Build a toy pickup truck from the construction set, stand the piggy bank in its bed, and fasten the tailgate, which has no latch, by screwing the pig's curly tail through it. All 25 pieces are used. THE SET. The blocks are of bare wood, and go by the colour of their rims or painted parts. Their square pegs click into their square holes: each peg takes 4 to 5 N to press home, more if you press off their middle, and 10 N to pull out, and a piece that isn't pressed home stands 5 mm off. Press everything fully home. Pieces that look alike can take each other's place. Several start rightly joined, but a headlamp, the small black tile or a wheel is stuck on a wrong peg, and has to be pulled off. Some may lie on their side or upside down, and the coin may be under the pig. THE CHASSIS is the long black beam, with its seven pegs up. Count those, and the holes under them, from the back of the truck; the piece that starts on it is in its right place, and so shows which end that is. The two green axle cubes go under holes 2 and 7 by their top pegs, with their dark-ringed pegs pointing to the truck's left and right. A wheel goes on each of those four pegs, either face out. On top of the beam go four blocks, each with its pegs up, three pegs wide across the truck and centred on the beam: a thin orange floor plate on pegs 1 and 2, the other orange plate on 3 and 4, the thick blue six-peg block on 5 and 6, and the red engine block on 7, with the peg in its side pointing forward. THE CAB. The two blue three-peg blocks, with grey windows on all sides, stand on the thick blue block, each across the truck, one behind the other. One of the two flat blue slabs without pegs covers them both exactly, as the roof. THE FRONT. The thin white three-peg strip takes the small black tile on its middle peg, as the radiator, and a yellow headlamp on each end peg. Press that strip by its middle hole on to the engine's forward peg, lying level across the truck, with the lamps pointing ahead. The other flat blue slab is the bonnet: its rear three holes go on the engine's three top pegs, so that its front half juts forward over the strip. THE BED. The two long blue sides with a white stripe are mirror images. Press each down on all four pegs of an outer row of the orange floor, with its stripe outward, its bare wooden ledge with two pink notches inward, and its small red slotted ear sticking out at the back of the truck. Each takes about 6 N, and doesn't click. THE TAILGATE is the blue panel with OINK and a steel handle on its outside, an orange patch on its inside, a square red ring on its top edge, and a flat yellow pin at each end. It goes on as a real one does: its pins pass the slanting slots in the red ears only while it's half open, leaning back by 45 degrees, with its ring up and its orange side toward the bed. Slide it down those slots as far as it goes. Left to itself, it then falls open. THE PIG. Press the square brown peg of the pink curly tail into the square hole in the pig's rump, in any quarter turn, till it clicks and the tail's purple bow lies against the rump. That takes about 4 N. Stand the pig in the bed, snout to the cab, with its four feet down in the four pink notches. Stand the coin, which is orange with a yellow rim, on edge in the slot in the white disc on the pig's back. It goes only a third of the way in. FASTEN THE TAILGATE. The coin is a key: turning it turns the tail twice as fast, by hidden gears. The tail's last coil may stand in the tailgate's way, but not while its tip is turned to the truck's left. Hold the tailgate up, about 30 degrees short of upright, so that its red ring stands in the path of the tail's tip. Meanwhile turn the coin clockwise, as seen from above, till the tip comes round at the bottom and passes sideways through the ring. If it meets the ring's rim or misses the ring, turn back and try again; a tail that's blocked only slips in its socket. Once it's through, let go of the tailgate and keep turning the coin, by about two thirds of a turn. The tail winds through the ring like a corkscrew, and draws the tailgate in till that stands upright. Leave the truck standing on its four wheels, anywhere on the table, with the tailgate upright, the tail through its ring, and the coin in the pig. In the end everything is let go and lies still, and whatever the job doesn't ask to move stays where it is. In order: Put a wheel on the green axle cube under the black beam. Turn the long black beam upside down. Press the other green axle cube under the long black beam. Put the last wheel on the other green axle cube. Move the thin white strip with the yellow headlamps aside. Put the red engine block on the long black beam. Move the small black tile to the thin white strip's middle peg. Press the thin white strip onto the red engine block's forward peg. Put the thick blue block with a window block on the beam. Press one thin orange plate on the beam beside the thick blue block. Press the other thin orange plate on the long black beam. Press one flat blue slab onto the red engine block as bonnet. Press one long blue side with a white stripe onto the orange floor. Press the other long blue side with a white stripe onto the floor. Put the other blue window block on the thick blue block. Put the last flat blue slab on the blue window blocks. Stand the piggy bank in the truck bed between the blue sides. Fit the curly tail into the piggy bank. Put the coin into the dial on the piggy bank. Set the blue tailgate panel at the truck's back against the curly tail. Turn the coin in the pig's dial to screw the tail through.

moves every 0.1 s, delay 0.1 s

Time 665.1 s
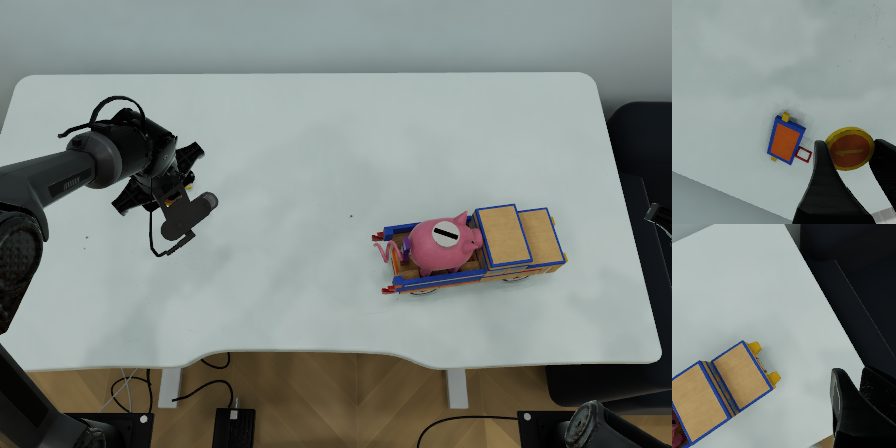C566 R606645315512585552593509465014 L439679342488597519425504434033

R462500520498484506500 L514478490502516508490
R465500518499485505500 L513479490502514507490
R463500516498485506500 L514478489503515507490
R460499516498484506500 L515478487503516508490
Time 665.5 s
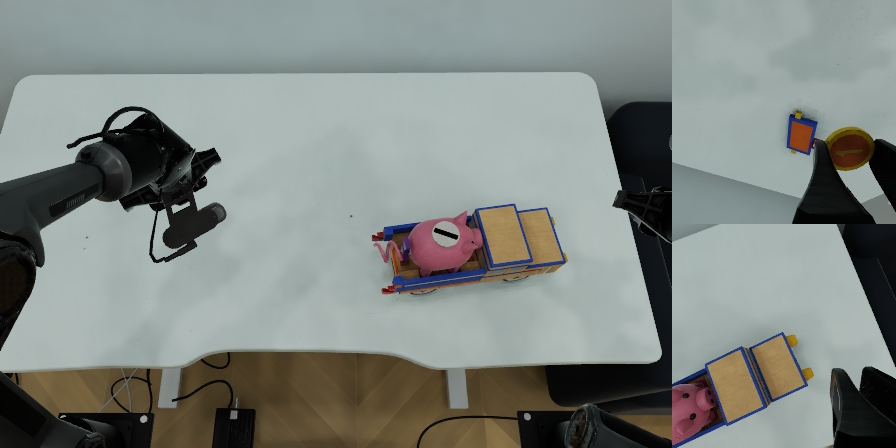C566 R596645320499586552597514479014 L444673340486596524415501447033

R463499514498485506500 L513480488503514507490
R461499512498484506500 L514480487504514507490
R458499511498483506500 L514479485504515507490
R461499509498485505500 L513480486504514507490
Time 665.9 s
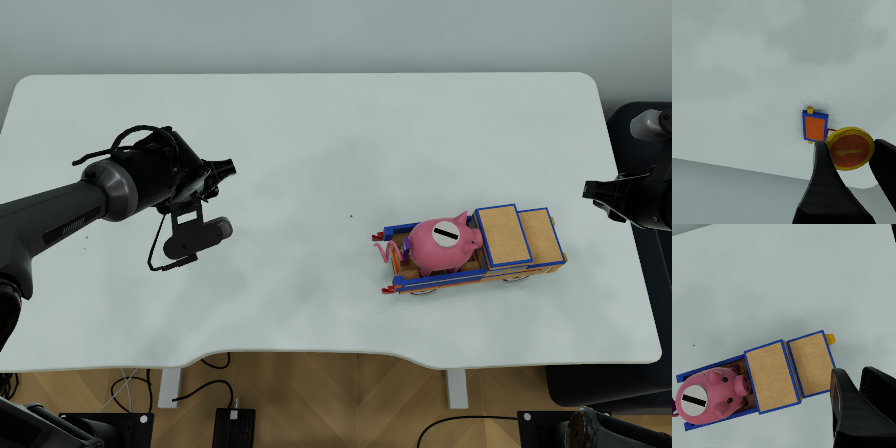C566 R584644324485586549598520495014 L450668336485594530407498462033

R459499507498484506500 L513480485505514507490
R457498506498484506500 L513480483506515507490
R459498505498485505500 L512482484505514506490
R458498503498484505500 L511482483506514506490
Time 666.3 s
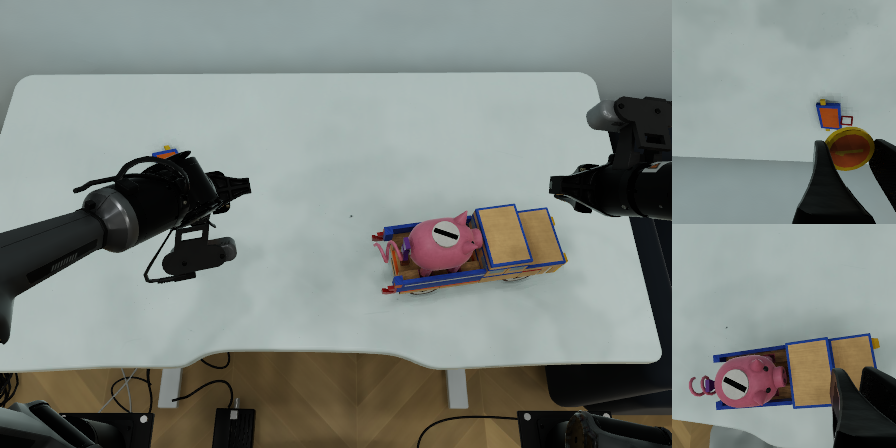C566 R572644326473586544596526510014 L455663331486592538403494479033

R456498501498483506500 L512481482506514506490
R458498500498484506500 L510483483506513505490
R457497498497484506500 L510483483506513505490
R455497497497484506500 L510484482507514504490
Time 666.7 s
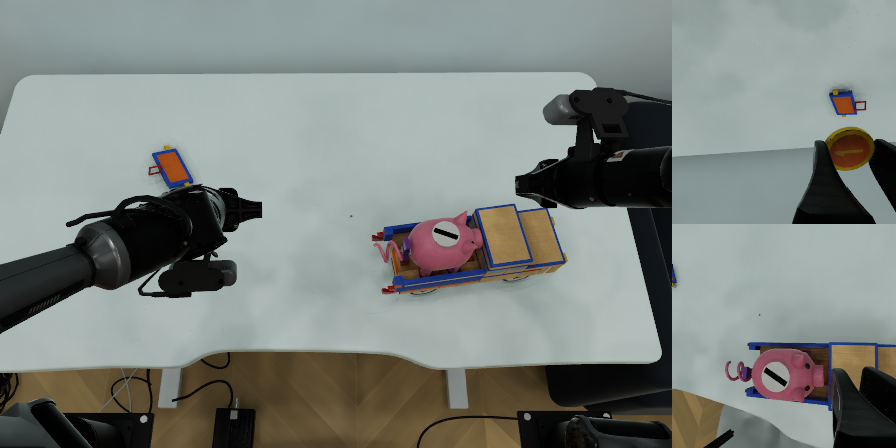C566 R561643326463585538592531523014 L460659327489589544401491492033

R458497496498485505500 L509485483507513504490
R457497493498484505500 L508485483507513504490
R455496491498483506500 L509485482508514503490
R458497491497484506500 L508486483508512503490
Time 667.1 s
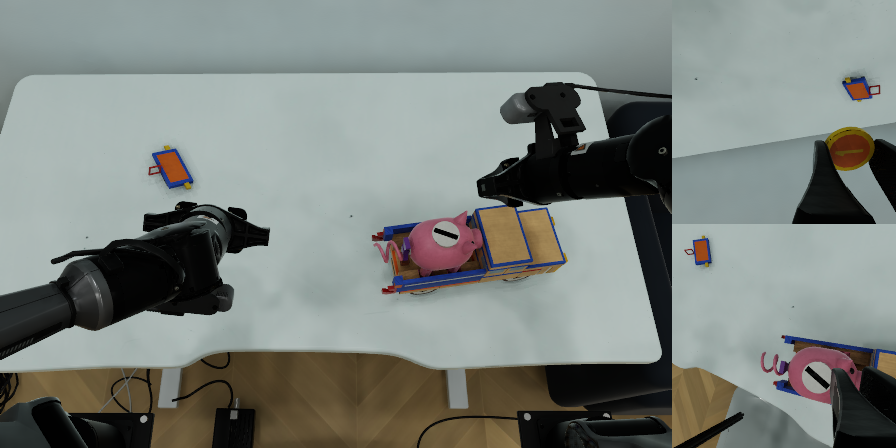C566 R547642324452583528585537538014 L465655320495585552401488510033

R457497489497484506500 L508487484508513503490
R456496487497484506500 L508487484508513502490
R458496486498484505500 L506487485508512502490
R458496483497484505500 L507488485508513502490
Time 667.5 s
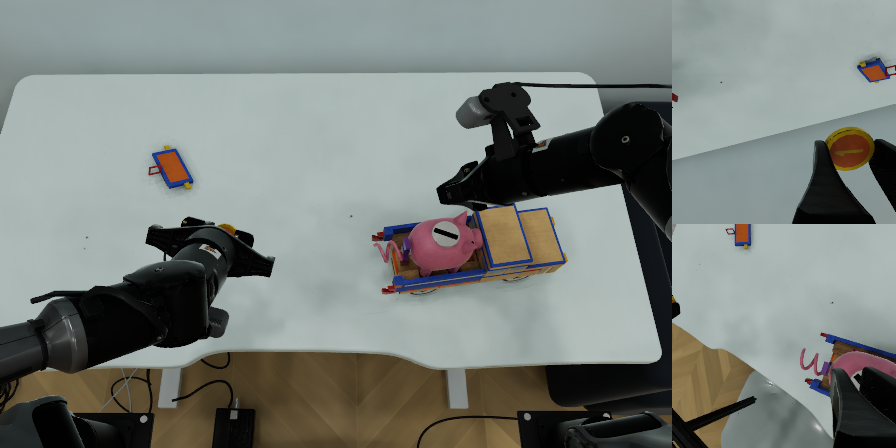C566 R535641321443580518576542550014 L468652314502582558404485525033

R458496481497483506500 L507488486509513502490
R460496481497484506500 L507489487509513501490
R459496479497484506500 L507489487509513501490
R459495477497484506500 L508489487509513501490
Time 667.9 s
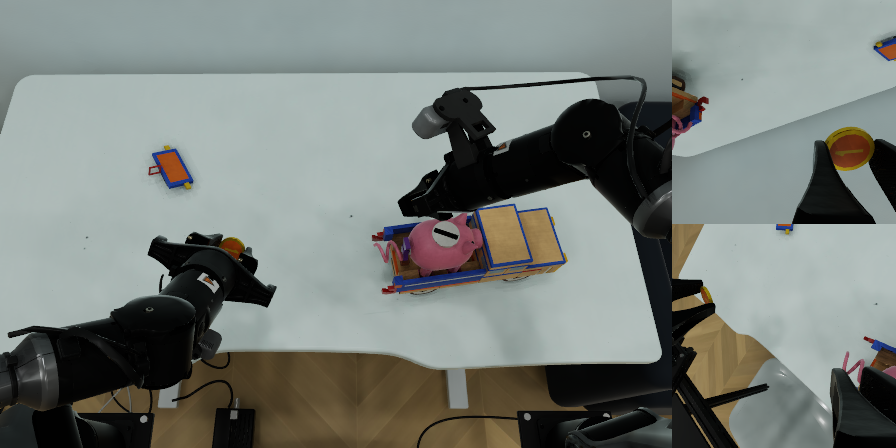C566 R524640317438578508566547558014 L471650309510578562409482537033

R460495477497484506500 L509490488509513501490
R461496474497484506500 L509490489509513501490
R461496472497484506500 L510490490510513500490
R462497472497484506500 L510489490510512500490
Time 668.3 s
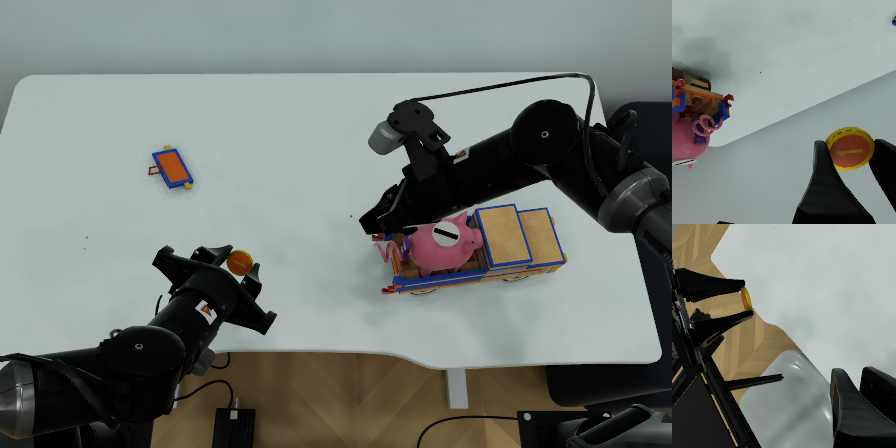C566 R511639309433574494552553567014 L475648304520572566417478551033

R462499471497485505500 L513490491510512500490
R465501473497486505500 L513490492510511501490
R469502475497488504500 L512491494509510501490
R474501479498490504500 L509491496508508501490
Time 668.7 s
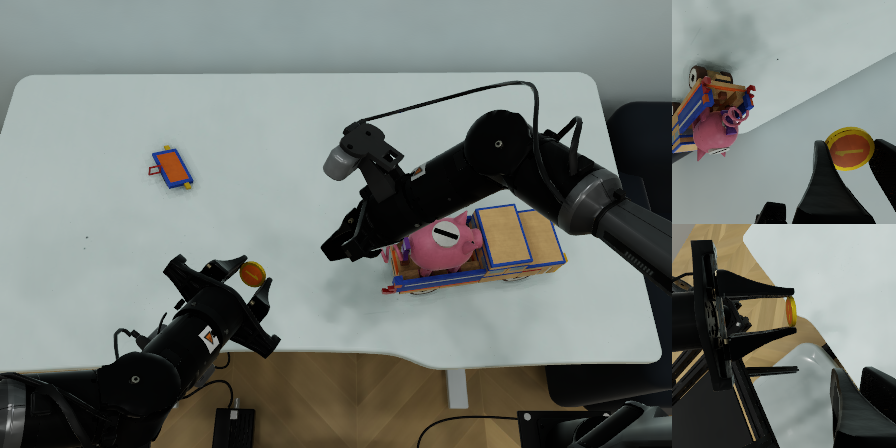C566 R501640301431570483540557572014 L480647300530567568425473560033

R483500486499493503500 L510493498508507501490
R491499493500496502500 L512495500508506502490
R495498497 L512496501507504502490
R496498498 L511497501506503502490
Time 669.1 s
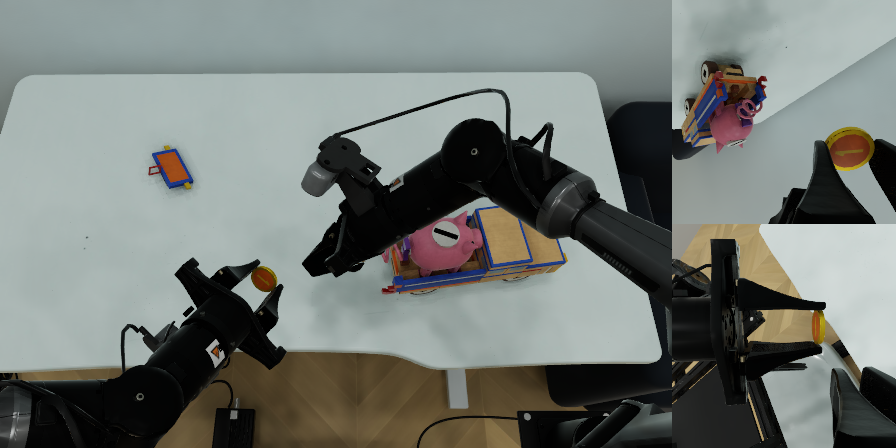C566 R498640298431569479536558573014 L484647299534564569430469564033

R496498498 L509496501506503502490
R496499498 L509495502506503501490
R496499498 L510494502506502501490
R497499498 L510494502506502501490
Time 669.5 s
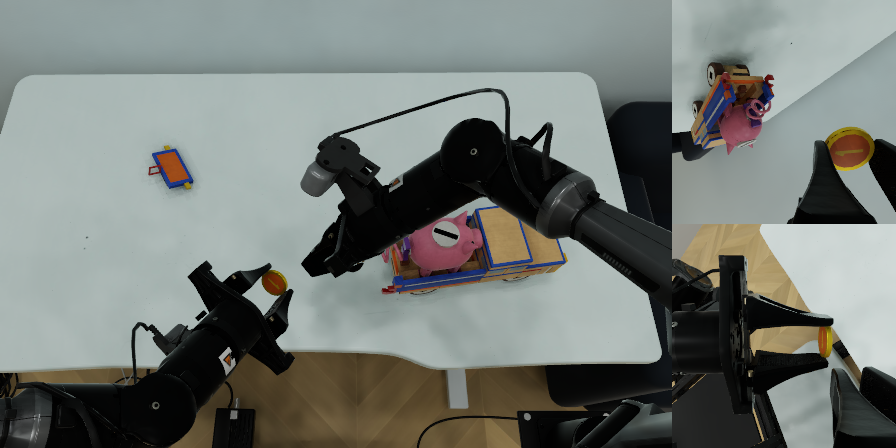C566 R498640298431569479535558573014 L486648298535563569434465566033

R497499499 L507494502505501501490
R497499499 L505492503505500500490
R497499499 L503491504504500499490
R498500498 L503491504504499499490
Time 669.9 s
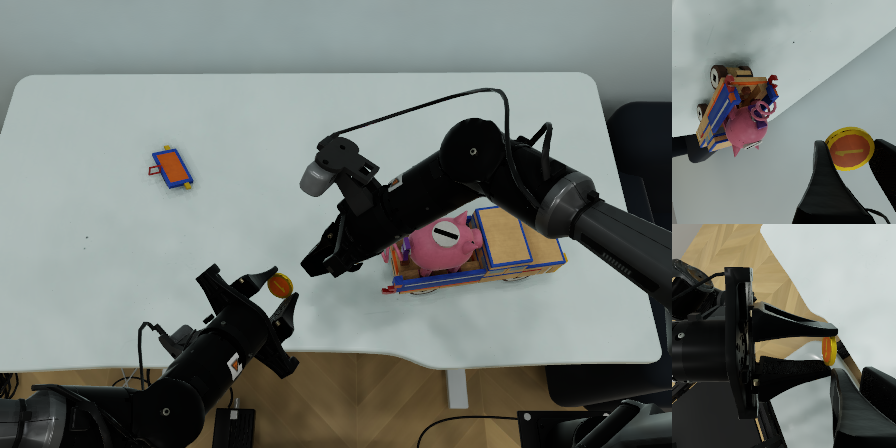C566 R497640298431569479535558573014 L488649298536563569436463567033

R498500498 L503491504504499499490
R498500499 L502491504503499498490
L502491504503499498490
L502491504503499499490
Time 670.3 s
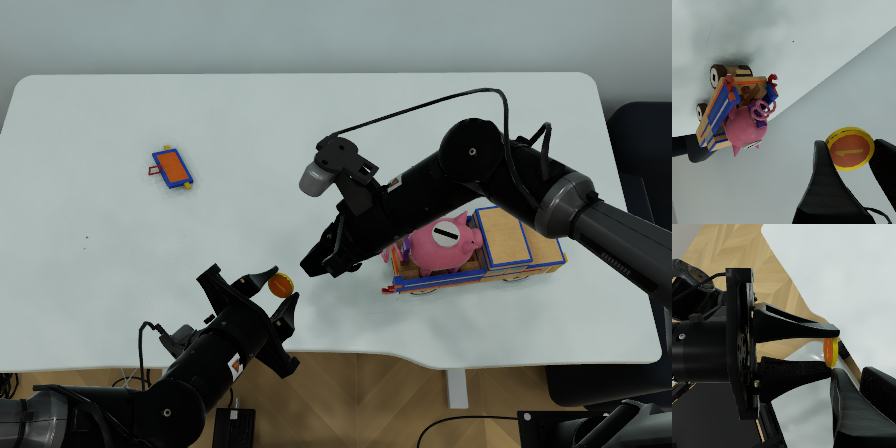C566 R497640298431569479535558573014 L488649298536562569436462567033

L502491504503499499490
L502491504503499499490
L502491504503499499490
L502491504503499499490
L502491504503499499490
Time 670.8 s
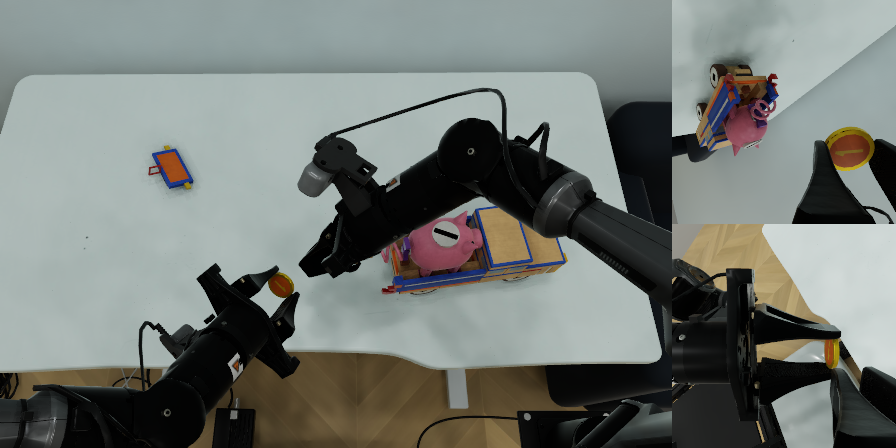C566 R497640298430568478534558574014 L488648298536562570436462567033

L501493503503499499490
L500495502
L501497501
L501498500
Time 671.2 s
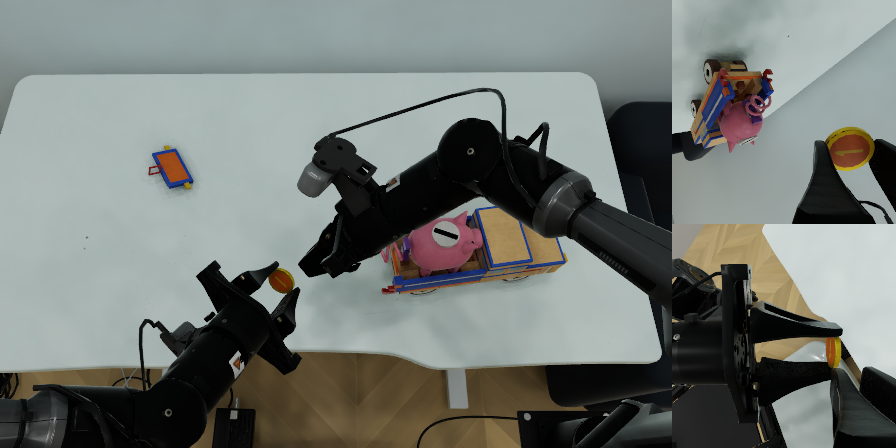C566 R497640298430568478534558574014 L488647299535561571435461565033

L501498500
L501498500
hold
hold
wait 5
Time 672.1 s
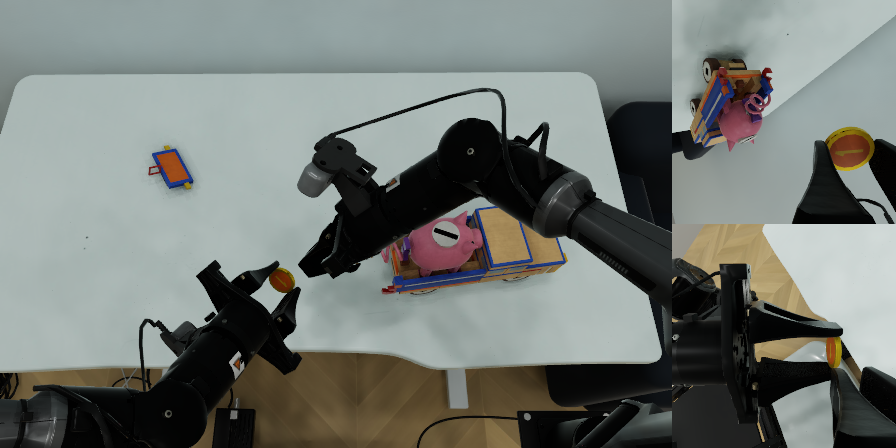C566 R497640298430568478534558574014 L488646299536560572435461565033

R495504498
R489509497
R486512497
R487513499
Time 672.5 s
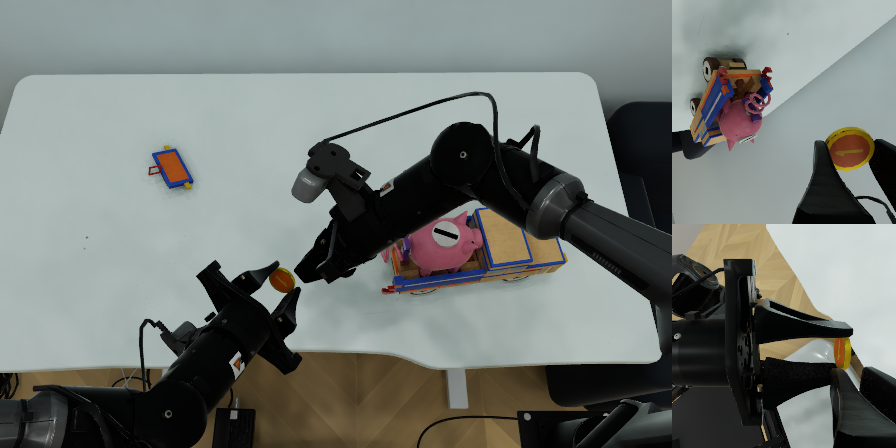C566 R495641296431568476533559574014 L488646299536560572435461565033

R489512501500502501500
R494509501
R495509501
R496509500
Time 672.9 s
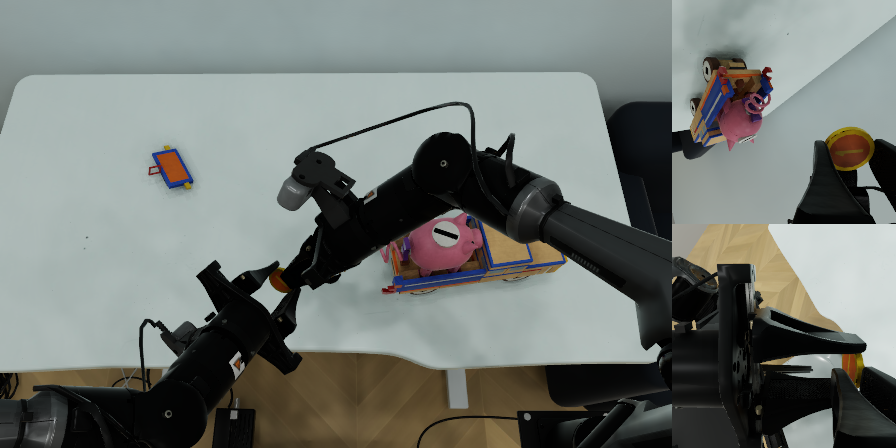C566 R491643295430567476532560573014 L488646299536560572435461565033

R495510500
R494512499
R493514498 L502500499
R494512498 L503499499
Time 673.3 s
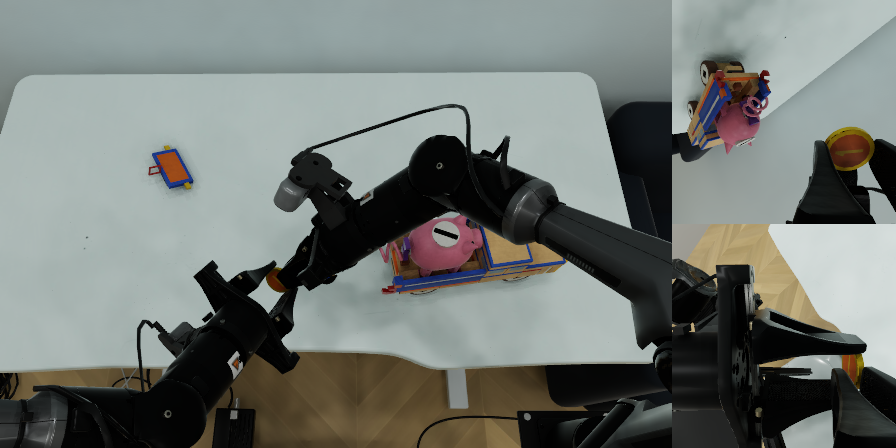C566 R490644296429567477532560574014 L487647299534561572434461564033

R496511498 L504498499
R497509498 L506496500
R498509498 L506496499
R498509498 L506496499
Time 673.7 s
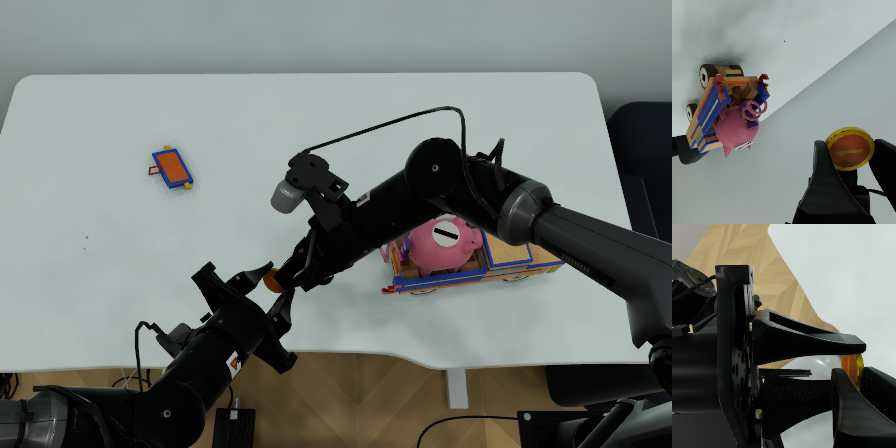C566 R489645296429567477532559574014 L486648299533561572434461564033

R498509498 L507496499
R498509498 L507496499
R498509498 L507496499
R498509498 L506496499
R498505498505500494500 L507495499
R499501499511500489500 L507496499
R498502499515500485500 L507495499
R498504500516500483500 L507495499501503499490
R498505500516500483500 L507495499501503499490
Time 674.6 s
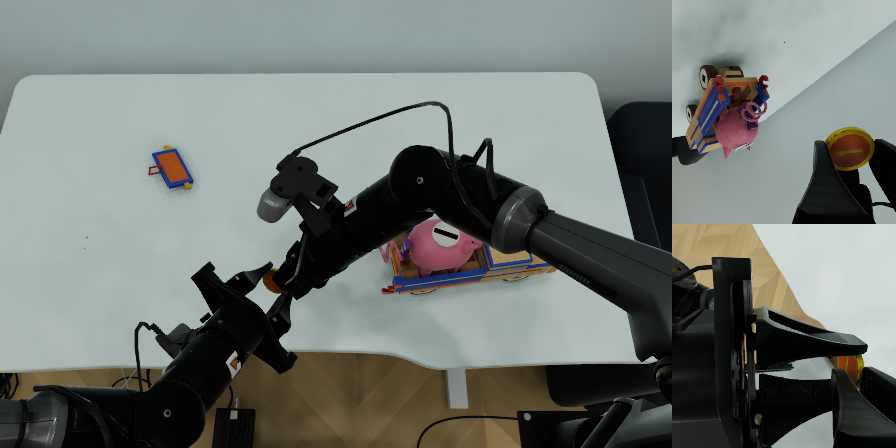C566 R489645296439578486538545581014 L486648299533561572434461564033

R497506500516500483500 L507495499501503499490
R497507501516501483500 L507495499501503499490
R497507501511501489500 L507495499501503499490
R498507501506501494500 L507495499
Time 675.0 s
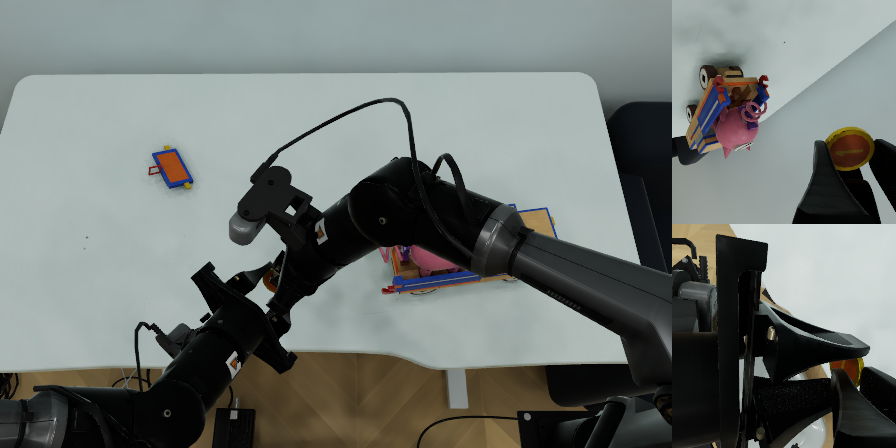C566 R489645296454589499543523587014 L486648299533561572434461564033

R498507500502501498500 L506496499
R498506500 L506496499
R498506501 L506496499
R498506500 L506496499
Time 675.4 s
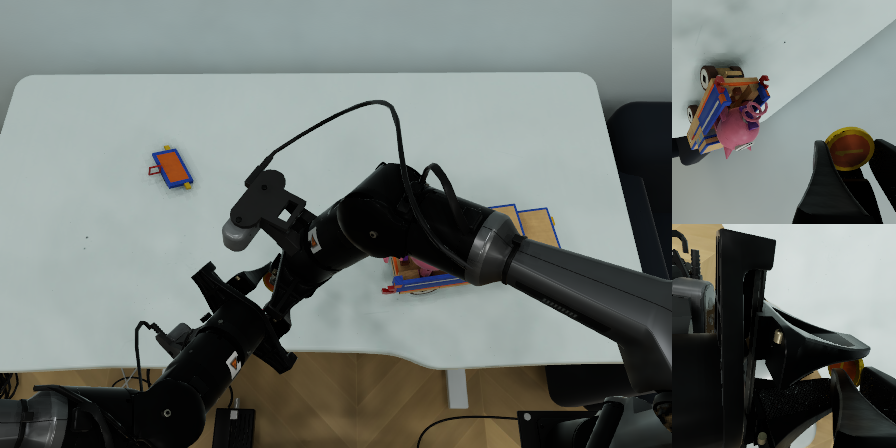C566 R489645296455589501544521587014 L486648299533561572434461564033

R498506500 L506496499
R498506501 L506496499
R497508501505501495500 L506496499
R497508501505501495500 L505496499
R497508501503501496500 L505496499
R496508501 L504497499
R496509501 L504497499
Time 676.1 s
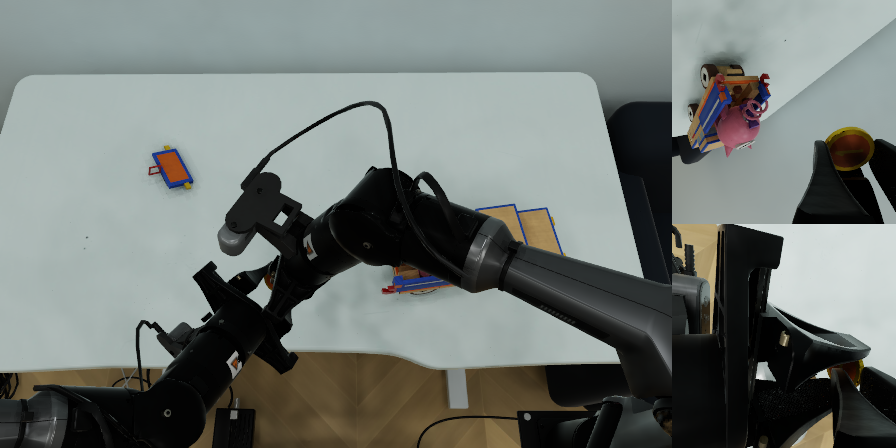C566 R489645296459591504544516588014 L487648299534561572434461564033

R496509501 L503498499
R496509501 L503498500
R496509501 L503497500
R495509501 L503497499
R495509501 L503497499
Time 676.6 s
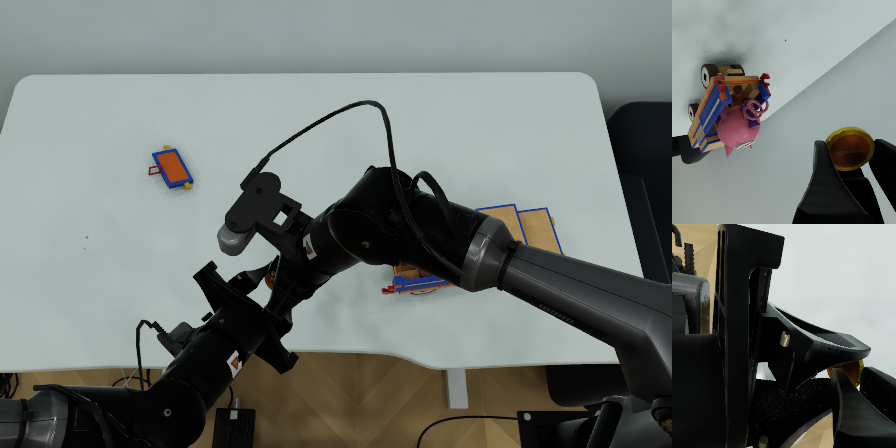C566 R489645296459591504544516588014 L487648299534561572435461565033

R495508501 L503497499
R495508501 L503497499
R495509501 L503497499
R495509501 L503497499
R495509501 L503497499
R495508501 L503497499
R495508501 L503497499
R495508501 L503497499
R495509501 L503497499
R495509501 L503497499
R495508501 L503497499
R496508501 L503497499
R495508501 L503497499
R495509501 L503497499
R495508501 L503497499
R495508501 L503497499
R495509501 L503497499
R495508501 L503497499
R495508501 L503497499
R495508501 L503497499
R495508501 L503497499
R495508501 L503497499
R495508501 L503497499
R495509501 L503497499
R495509501 L503497499
R495508501 L503497499
R495509501 L503497499
R495509501 L503497499
R495508501 L503497499
R495508501 L503497499
R495509501 L503497499
R498504501 L503497499
R500499500 L503497499
R503494500 L503497499
R505490500 L502498499
R506486500 L501499500
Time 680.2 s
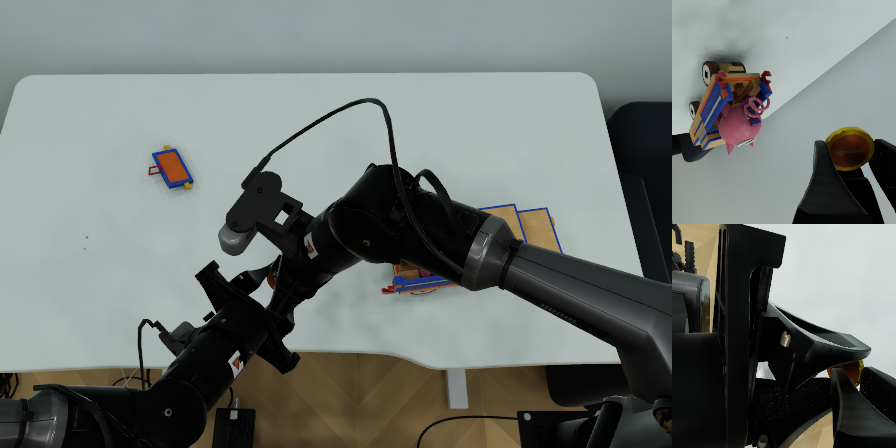C566 R491644295461592503544516588014 L488646299536560571435461565033

R505484500 L498501500
R502487500 L495504500
R500491500501502502500 L493507500498498501490
R498494501501502502500 L491509501498497502490
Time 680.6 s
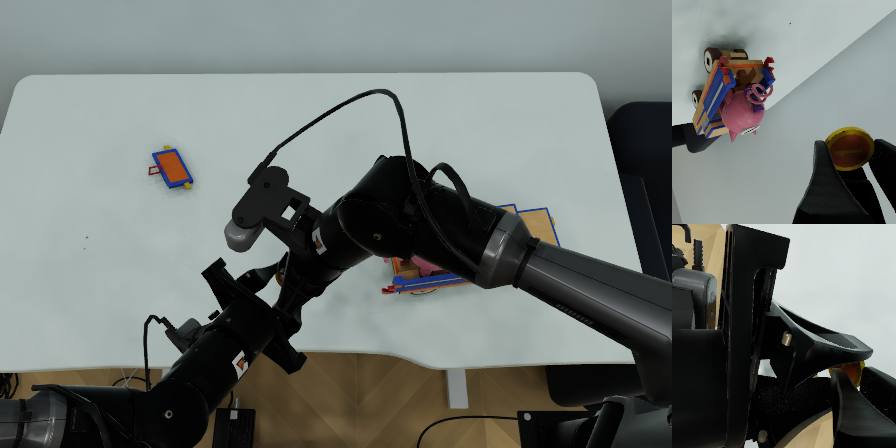C566 R492641295461592503544516588014 L491644299539558571436461566033

R498496501 L490510501498496502490
R499496501 L488510501498496502490
R499497501 L488510501498496502490
R499497502 L488511501498496503490
R499497501 L488511502498496503490
R499497501 L488511502498496503490
R500498502 L488511502498496503490
R500498502 L487511502498496503490
R500498502 L487511502498496503490
R500498501 L488510502498496503490
R500498502 L488510502498496502490
R500498502 L488510502498496502490
R500498501 L488511502498496502490
R500498502 L488510502498496502490
R500498502 L488510501498496502490
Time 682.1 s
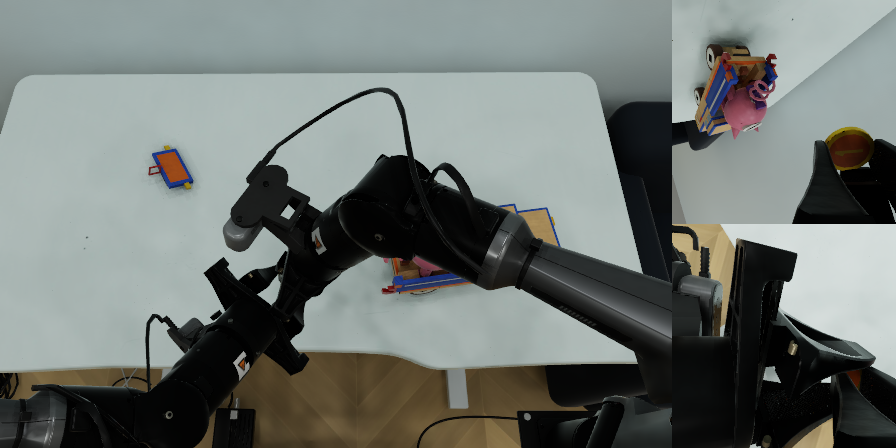C566 R492641295461592503544516588014 L491644299540558571436462567033

R500498501 L488511501498496503490
R500498501 L488511502498496503490
R500498502 L488510502498496503490
R500498502 L488510502498496503490
R500498501 L488510502498496503490
R500498501 L488511502498496502490
R500498502 L488511502498496502490
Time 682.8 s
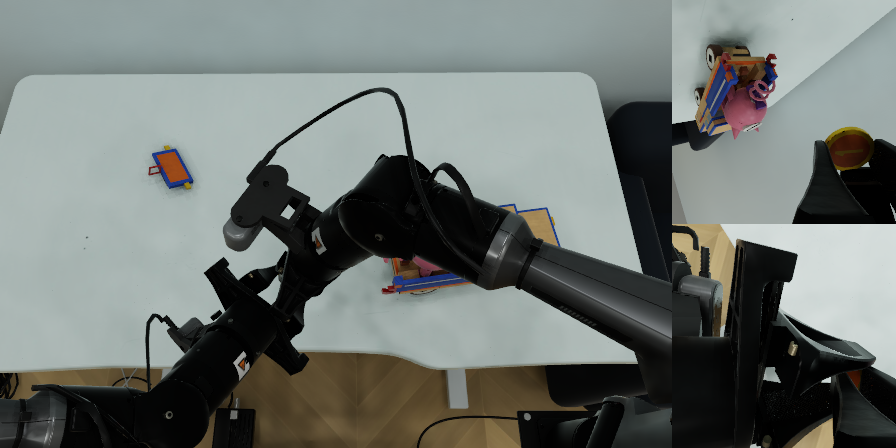C566 R492641295461592503544516588014 L491644299540558571437461567033

R505494501 L489510501498496502490
R511491501 L489510501498496502490
R512493502496502506500 L489510502498496502490
R510497502491503511500 L489510502498496503490
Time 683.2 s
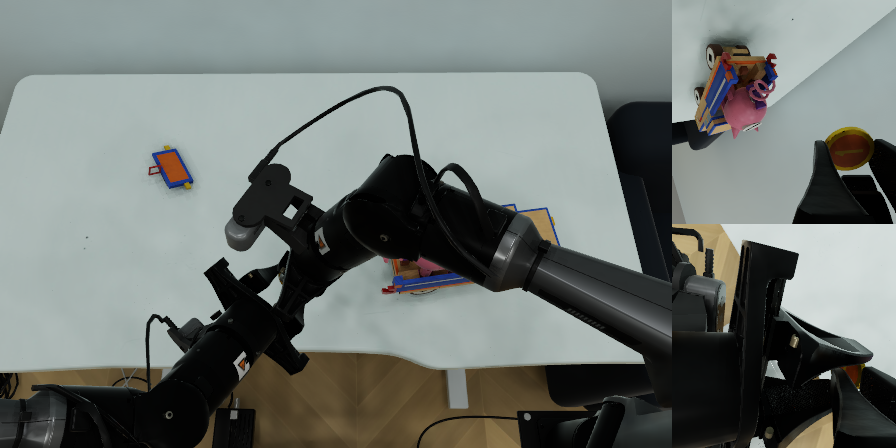C566 R493639294459591503544517588014 L491644299540558571436462567033

R507501504488504514500 L488510502498496503490
R503500506488504516500 L489510501498496503490
R502499506489504517500 L489510501498496502490
R502498507489504517500 L489510502498496502490
